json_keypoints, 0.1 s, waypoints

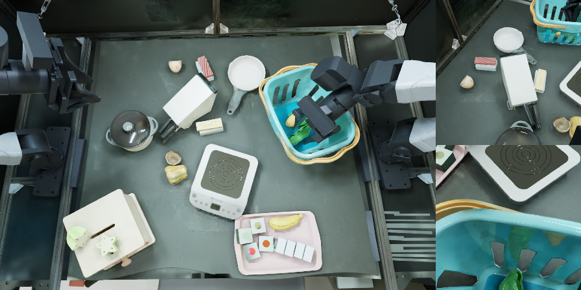R 49 -226 66, -37 56 -74, 83 55 0, 47. L 96 272 252, 35 -72 -60, -90 -43 0, 47. Camera -184 0 768, 28 1 -96, -2 -100 -1
{"right": {"points": [93.7, -293.0, 154.6, 21.0, -244.4, 65.7, 77.2, -207.2, 65.7]}, "left": {"points": [54.5, 358.6, 324.6, 65.9, 257.8, 252.2, 126.2, 286.9, 252.3]}}

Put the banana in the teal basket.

{"right": {"points": [92.8, -294.9, 221.1, 19.6, -247.4, 132.0, 75.7, -209.8, 131.5]}, "left": {"points": [53.3, 357.4, 325.4, 65.3, 257.8, 251.6, 125.4, 287.2, 252.0]}}
